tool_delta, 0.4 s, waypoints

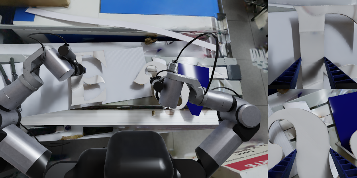R 202 803 250, 14 89 43, 95 0 -32, 83. L -258 808 296, -4 96 26, 99 0 15, 60. Camera 860, 5 96 26, 100 -5 0

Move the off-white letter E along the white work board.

R484458493505499490476 L497458502501500498480
